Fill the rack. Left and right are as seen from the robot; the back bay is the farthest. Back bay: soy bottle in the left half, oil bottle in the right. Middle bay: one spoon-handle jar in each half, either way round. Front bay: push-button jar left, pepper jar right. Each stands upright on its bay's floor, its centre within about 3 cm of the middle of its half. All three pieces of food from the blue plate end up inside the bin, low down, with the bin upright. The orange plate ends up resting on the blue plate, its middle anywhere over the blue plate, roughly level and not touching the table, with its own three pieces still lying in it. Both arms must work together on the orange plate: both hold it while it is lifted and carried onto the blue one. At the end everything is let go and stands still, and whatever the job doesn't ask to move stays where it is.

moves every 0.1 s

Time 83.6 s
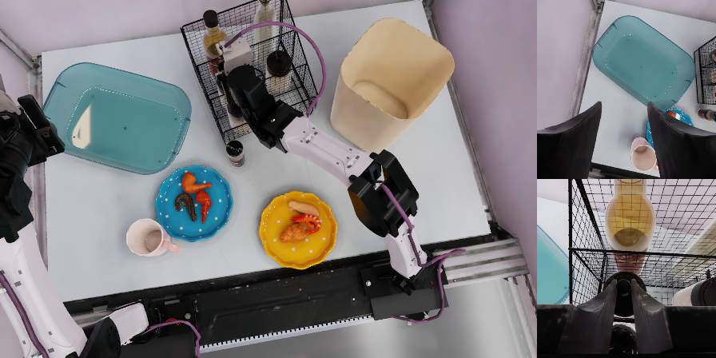C575 R471715372456533584589503545017 L395664314472558576594501534054

R500503500
R500503500
R500503500500501499526
R500503500500501499526
R500503500500501499524
R498495503502501502500
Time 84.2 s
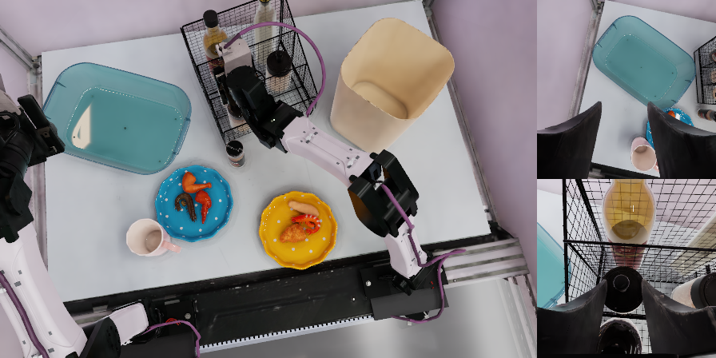C575 R471717371457536583589501545041 L395664314472558576594501534054

R497495503503501502500
R497495503502501502500
R498495503502501502500
R503493491500501500500
R508492479497500499500
R513485462493497496500
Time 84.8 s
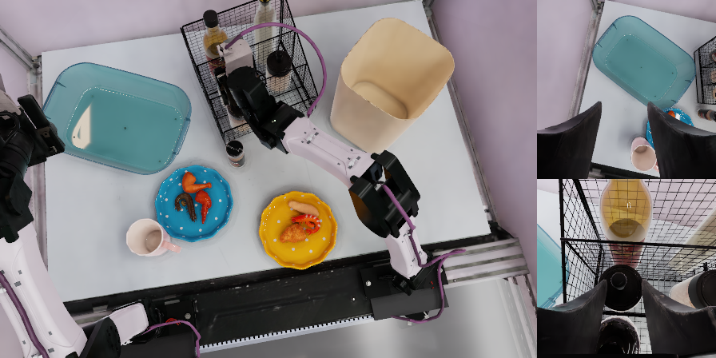C575 R473717369459538583590501544041 L395664314472558576594501534054

R517478448490494494500
R515476435489490493511
R514477427490486493511
R510495423491482495527
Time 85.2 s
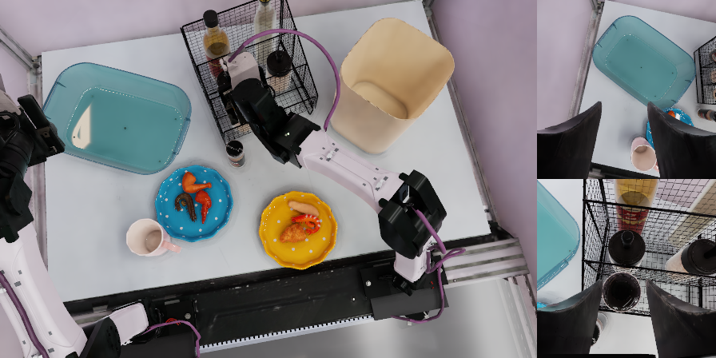C575 R478711353456547577586498551055 L395664314472558576594501534054

R505514422492480496520
R502529427492480497514
R498533433492482498500
R495524447494485501500
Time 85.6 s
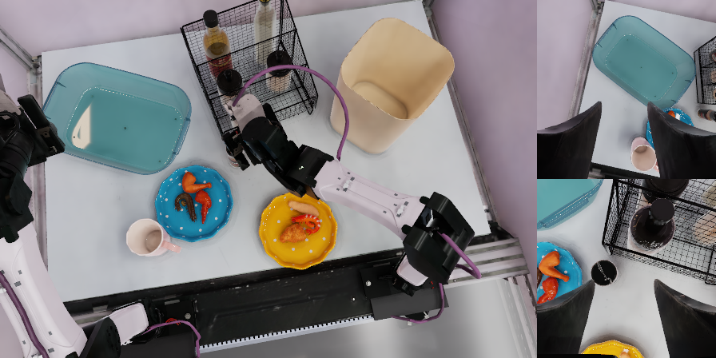C575 R482722331449559563577497564071 L395664314472558576594501534054

R494513457496487503500
R495501475498492504500
R497494488500496504500
R495490496501498505500
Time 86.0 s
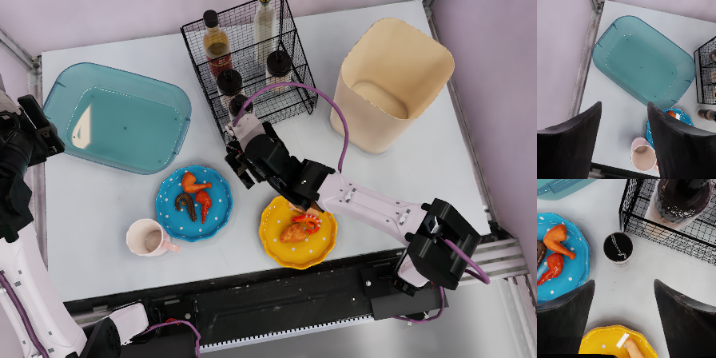C575 R483727323447562558573498569071 L395664314472558576594501534054

R495490497501498505500
R495490497501498505500
R495490497501498505500
R495490497501498505500
R495489497501498505500
R495490497501498504500
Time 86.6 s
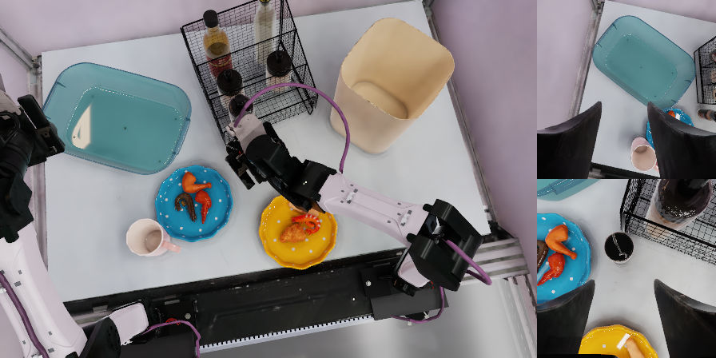C575 R483726323446561557572499569071 L395664314472558576594501534054

R495492498501498503500
R497497498
R498501498
R499502498
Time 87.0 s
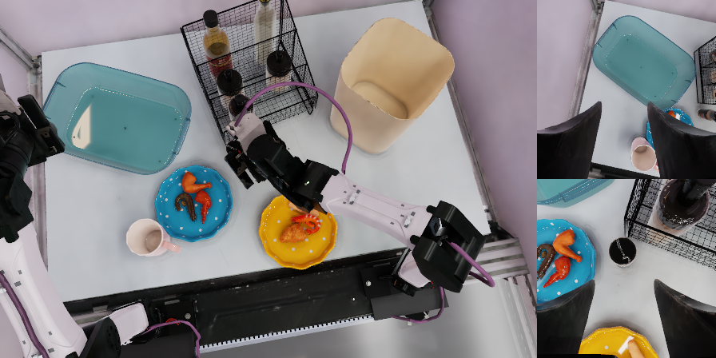C575 R482724323443559557571501570071 L395664314472558576594501534054

R500502499
R500502499
R501502500
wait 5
R490504510501500502500
R479505519502499505500
R472515527503499505500
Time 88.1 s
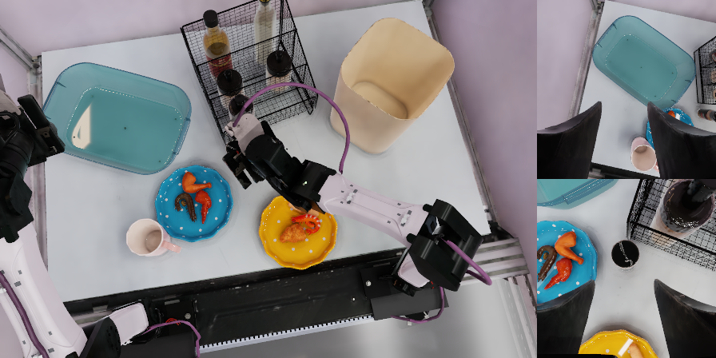C575 R480726323442559557571501571071 L395664314472558576594501534054

R468523532502499504500
R472517531503500503500
R476508529503501504500
R485502521503501503500
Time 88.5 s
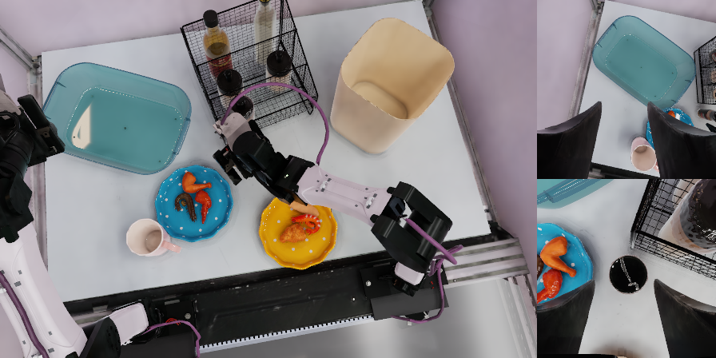C575 R474737328443561555570501571071 L395664314472558576594501534054

R491502514502501501500
R495501511
R496499510
R496497511
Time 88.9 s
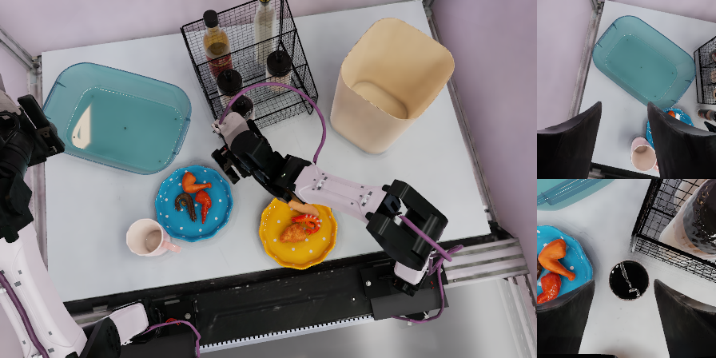C575 R473738329443561555570501571071 L395664314472558576594501534054

R496496511
R496497511
R496496511
R497496510
R498496507
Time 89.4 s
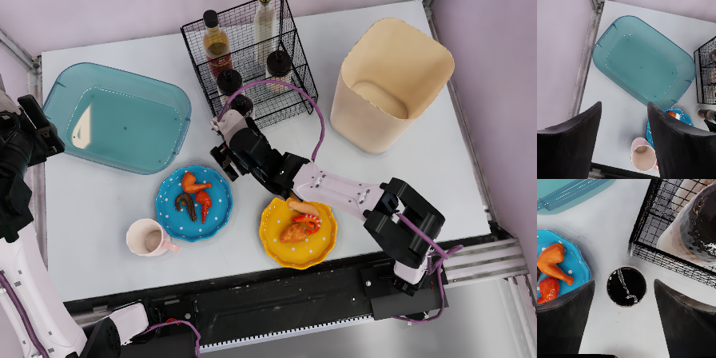C575 R473738331443560556571501571071 L395664314472558576594501534054

R499497504
R499499501
hold
hold
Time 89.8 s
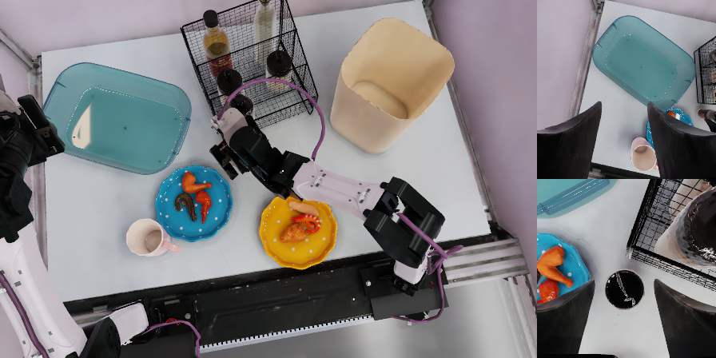C575 R472737331443559557571501571071 L395664314472558576594501534054

hold
R500500500500500500460
R500500500500500500460
R500500500500500500460
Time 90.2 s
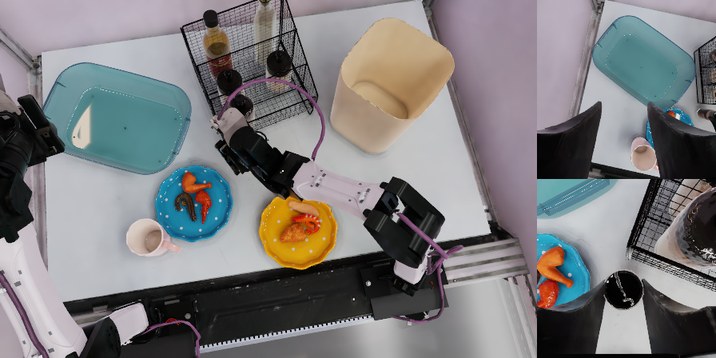C575 R472737331443559557571501571041 L395664314472558576594501534054

R500500500500500500460
R500500500500500500460
R500500500500500500460
R504488499499502499490
R508475498498504498490
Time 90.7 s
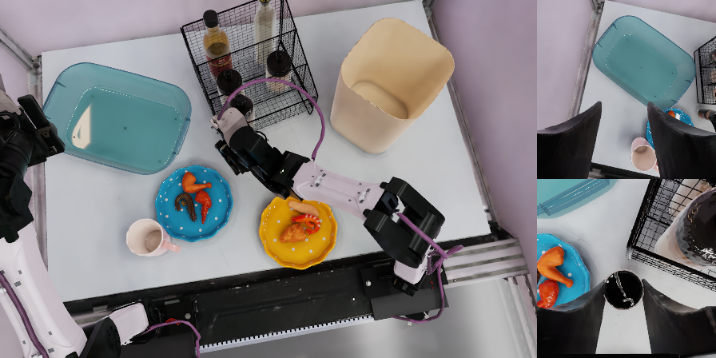C575 R473737331443560556571501571041 L395664314472558576594501534054

R519460498498509497490
R530445498498513498490
R543430502499514499490
R552419507500514501490
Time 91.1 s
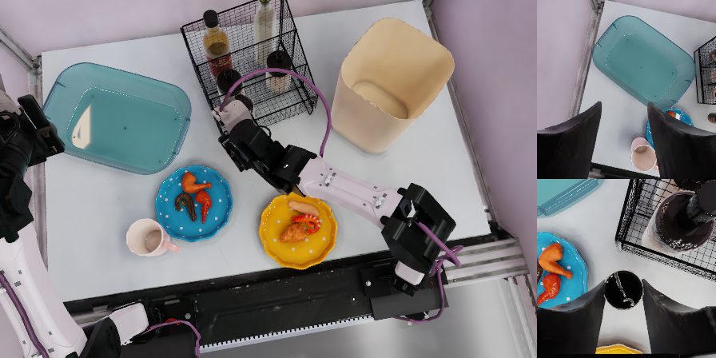C575 R479726331450564559576499565041 L395664314472558576594501534054

R555421518501513502490
R556431524501511501490
R552452535499511500490
R547469544498510498490
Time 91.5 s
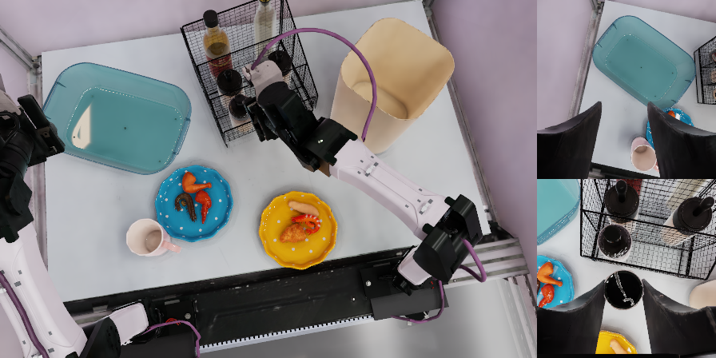C575 R493705343457560568584500554041 L395664314472558576594501534054

R540482551498509499490
R532493556499508500490
R523503548499506500490
R517505539499505500490
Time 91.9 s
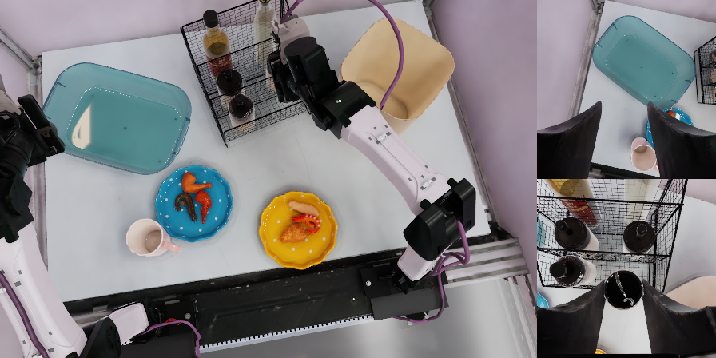C575 R505703363466560573591500542041 L395664314472558576594501534054

R509500522
R503495511501501502490
R499492501
R497491499
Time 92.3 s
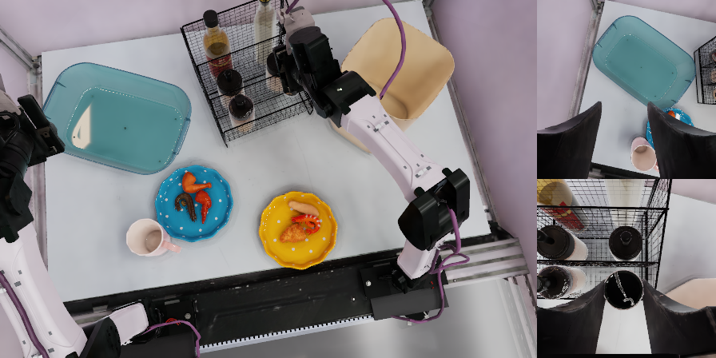C575 R507705367469561573592499540041 L395664314472558576594501534054

R496491498
R496491498
R496491498
R496491498
R497491498
R498491499
R499492499
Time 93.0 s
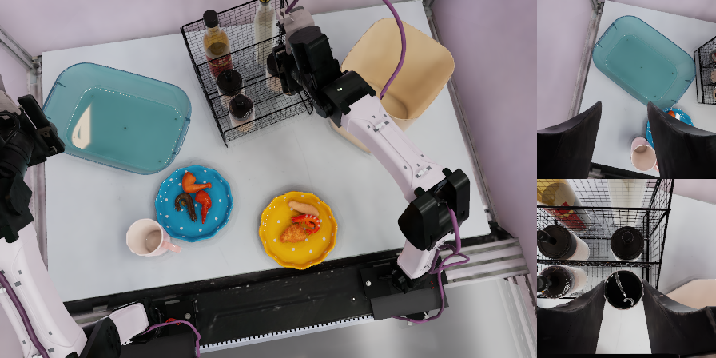C575 R507704367468560573591500541041 L395664314472558576594501534054

R499493500
R500494499
R501494500
R501494500
R500494500
R500495499
R500495499
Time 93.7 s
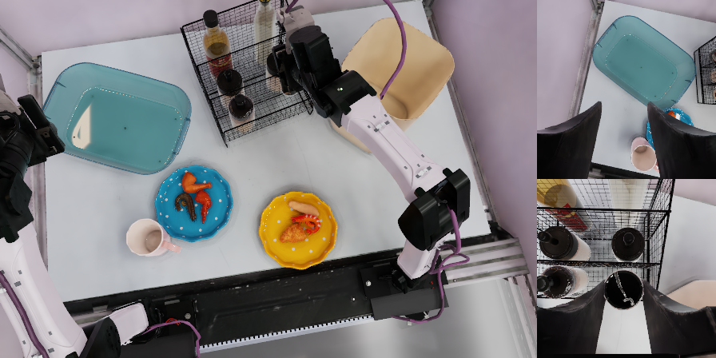C575 R507704367467560573591500541041 L395664314472558576594501534054

R501496500
R501497500
hold
hold
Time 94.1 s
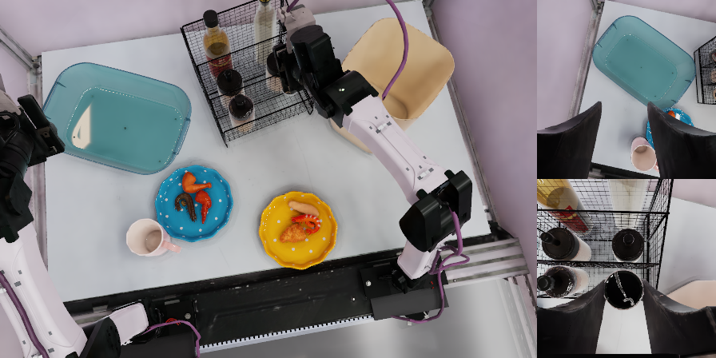C575 R507703367467559573591501541041 L395664314472558576594501534054

hold
R497512503501501500490
R495523507503501500490
R495537507503501500490
R498552505
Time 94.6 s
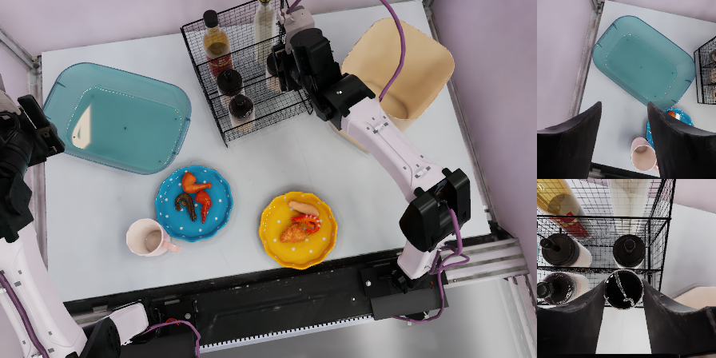C575 R506706369466556575591501541040 L395664314472558576594501534054

R500561501
R500562501
R501557501499501498490
R502553500498501498490
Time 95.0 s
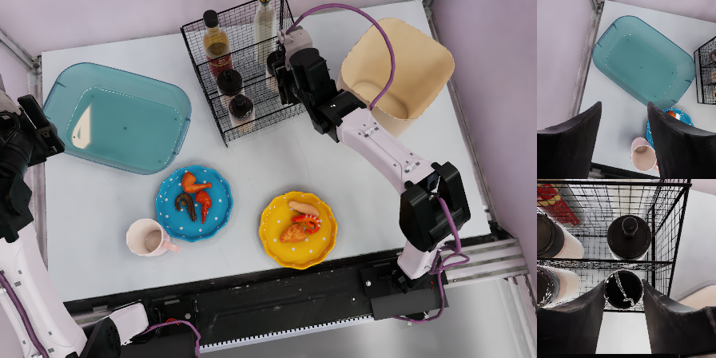C575 R506719368466556575591501541040 L395664314472558576594501534054

R501540500498501497490
R502535498496501496490
R503533497495501495490
R504533496495501495490
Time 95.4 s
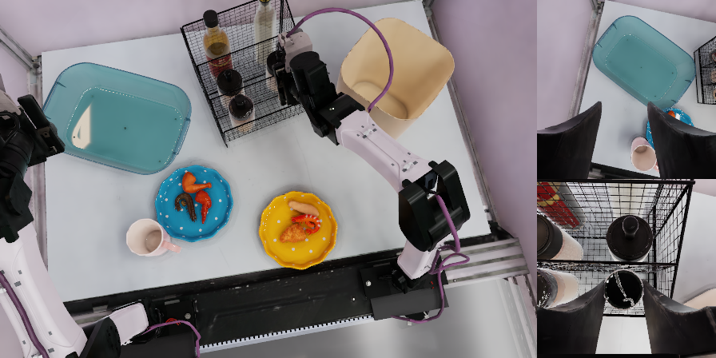C575 R506720369465555576591501541040 L395664314472558576594501534054

R504533496494501495490
R504533496494501495490
R504533496494501495490
R504533496494501495490
R504531496495501495490
R504524496496501496490
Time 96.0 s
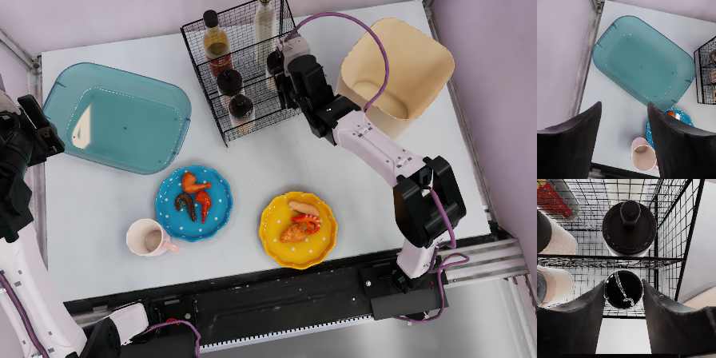C575 R506726368467558574591501541041 L395664314472558576594501534054

R503511498
R501505498
R501505497
R501505497
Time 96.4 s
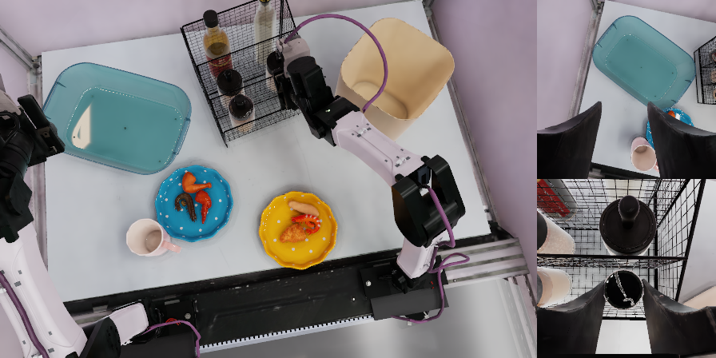C575 R506727368468558575592500540041 L395664314472558576594501534054

R501505497
R501505497
R502505497
R502504497
R502504498
R502505497
R501504497
R501504497498500499526
R501504498498500499526
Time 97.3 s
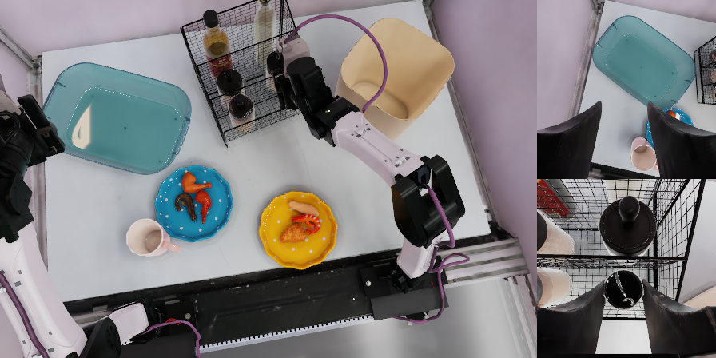C575 R507728368468559575592499540052 L395664314472558576594501534054

R501504498498500499525
hold
R498493503
R497491504502500502500
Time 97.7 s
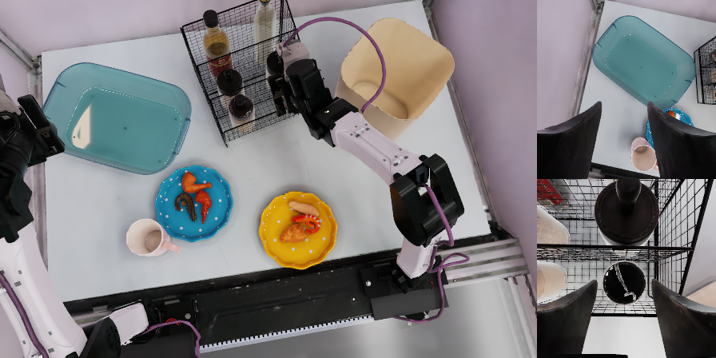C575 R508731367469562573592499540065 L395664314472558576594501534054

R497491504502500502500
R502480494501499499500
R506468485500499496500
R508458471498497490500
R508445463497496487500
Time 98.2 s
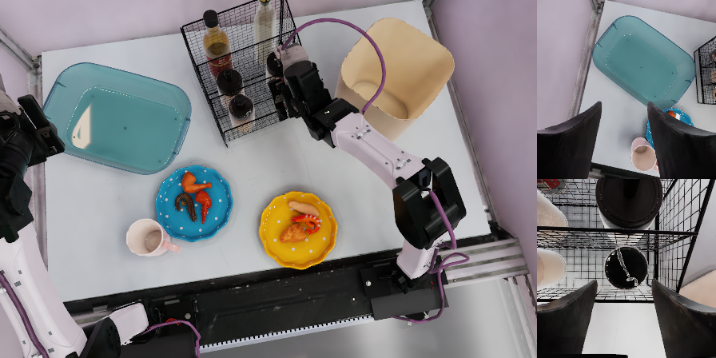C575 R509729362472567569591495541065 L395664314472558576594501534054

R491452453495494487500
R478471445491494487500
R462497435487492487488
R453514428484492488488
